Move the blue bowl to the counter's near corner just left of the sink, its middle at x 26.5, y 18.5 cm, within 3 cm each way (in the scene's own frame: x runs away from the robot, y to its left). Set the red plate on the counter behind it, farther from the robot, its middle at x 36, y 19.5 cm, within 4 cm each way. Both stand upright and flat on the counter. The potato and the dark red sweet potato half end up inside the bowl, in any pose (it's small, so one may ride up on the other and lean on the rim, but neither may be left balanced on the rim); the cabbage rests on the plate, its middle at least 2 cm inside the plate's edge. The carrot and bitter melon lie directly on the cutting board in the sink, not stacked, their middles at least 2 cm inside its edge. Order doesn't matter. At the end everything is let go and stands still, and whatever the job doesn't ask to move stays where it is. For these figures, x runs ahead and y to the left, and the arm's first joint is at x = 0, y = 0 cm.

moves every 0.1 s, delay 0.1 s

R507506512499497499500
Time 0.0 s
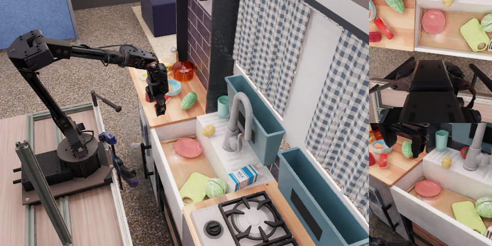C543 R481648431501599515461487591053

R512512525499495498500
R520521543496483497500
R524528554493473496500
R523533559492468498500
R521534559491467499500
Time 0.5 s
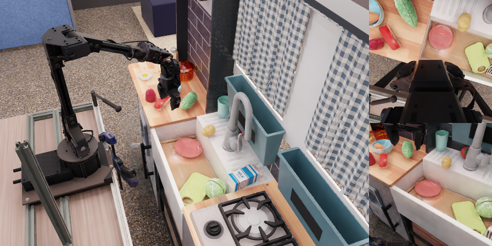C543 R493658450502600507435496576053

R520531554492472499500
R517529548493476500500
R512523537495484500500
R509518529497492500500
R503510516498496500500
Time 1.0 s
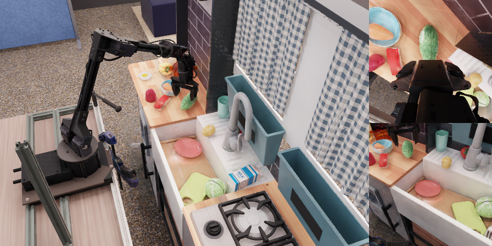C543 R503670471503600499413503550053

R500504506
R498500501
R498499502
R498499501
R498499501
R498499501
hold
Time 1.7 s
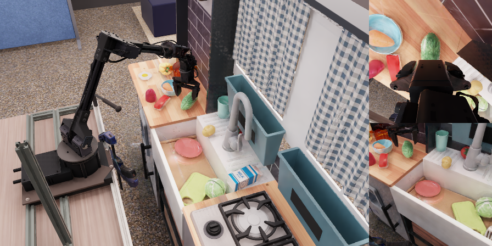C543 R503671473503600498413504548053

hold
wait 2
R501511501
R501522501501499500500
R502525498501500500500
R504523496
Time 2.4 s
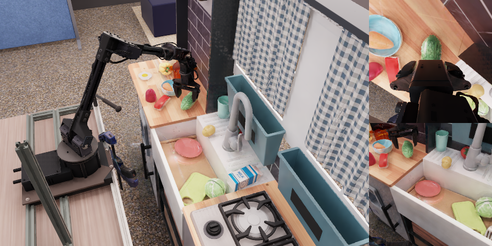C543 R504675474505600500412504547053

R503517496
R501514497
R500509498500501501475
R501505498500501500475
R501503498500501500485
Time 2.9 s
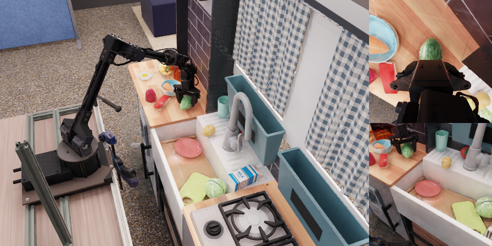C543 R504679474504600500412504547043

R501503498500501500486
R501504498500501500486
R501495499
R502486500
R500482502
R497482503501500499490
R497482504
R499483503502500500490
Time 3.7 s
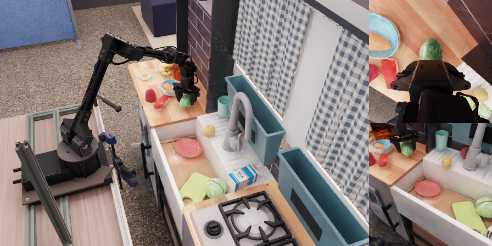C543 R504675474504600499412504547043

R499490502
R499494501
R500495501
R500496501
R500496501
R500496501
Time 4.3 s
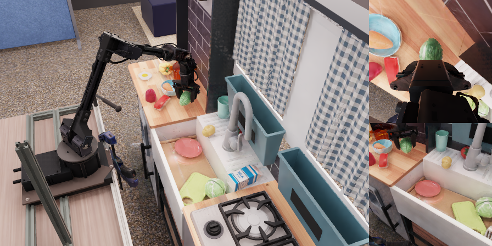C543 R503674473504600499412504547043

R500497501
R500498501
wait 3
R497502487500501500490
R495504473500502500490
R492507453499507500490
